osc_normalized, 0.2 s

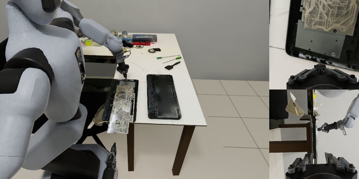R 226 -113 18, 15 99 0, 1 0 100, 34. L 283 478 15, 21 7 -98, -97 -9 -21, 0. Camera 300 -619 775, 3 78 -62, 100 -4 0

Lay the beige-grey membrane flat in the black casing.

[0.000, 0.000, 0.000, 0.000, 0.000, 0.000, 0.26, -0.008, -0.062, 0.001, 0.003, -0.001, 0.005, 1.00]
